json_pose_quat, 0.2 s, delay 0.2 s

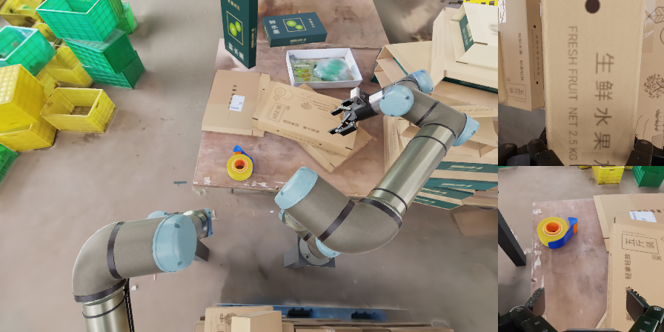R 419 -320 662, 13 58 -81, 99 -16 5, 88. L -502 -46 415, 11 -49 -87, -6 87 -49, 73. Camera -170 -31 1363, 47 3 -88, 7 -100 0
{"right": {"position": [0.419, -0.320, 0.662], "rotation": [0.184, -0.720, -0.621, -0.250], "gripper": 0.088}, "left": {"position": [-0.502, -0.046, 0.415], "rotation": [0.045, -0.042, 0.965, -0.254], "gripper": 0.073}}

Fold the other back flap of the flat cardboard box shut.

{"left": {"position": [-0.503, -0.020, 0.405], "rotation": [0.046, -0.043, 0.955, -0.289], "gripper": 0.034}}
